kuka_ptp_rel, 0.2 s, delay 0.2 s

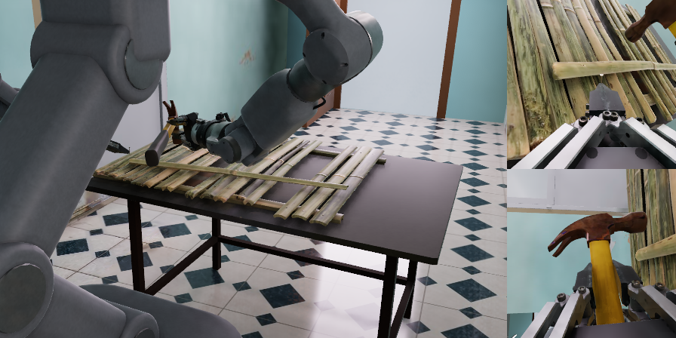R joints -60 48 -33 88 98 -3 -35, 277 63 153, 38 92 -8, 13 -14 -98, 25. L joints 103 -48 -15 -97 -50 -10 21, 246 183 77, 68 -57 -47, -31 -80 51, 0. Camera -796 -673 483, 86 40 -32, 43 -90 1

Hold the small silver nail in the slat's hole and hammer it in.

R: PTP_REL {A1 0.56, A2 2.20, A3 -0.77, A4 -1.94, A5 0.00, A6 -1.08, A7 -1.50}
R: GRIP(0.0)
L: PTP_REL {A1 -0.64, A2 -0.39, A3 0.51, A4 1.16, A5 2.73, A6 -2.63, A7 0.15}
